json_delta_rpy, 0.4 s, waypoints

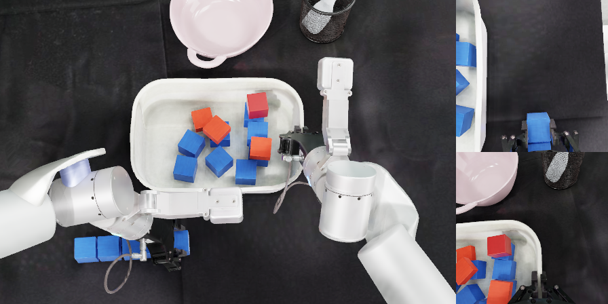R 505 -114 64, 65 8 -76, -4 -99 -14, 4. L 357 82 38, 1 -35 -94, -100 -2 0, 29. Camera 91 22 1110, 35 -2 -94, -6 -100 0

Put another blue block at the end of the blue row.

{"right": {"position": {"x": 0.1, "y": 0.1, "z": 0.0}, "grip": 0.00}, "left": {"position": {"x": -0.2, "y": -0.7, "z": -1.6}, "rotation": {"roll": 0.0, "pitch": -0.1, "yaw": 0.0}, "grip": 0.56}}
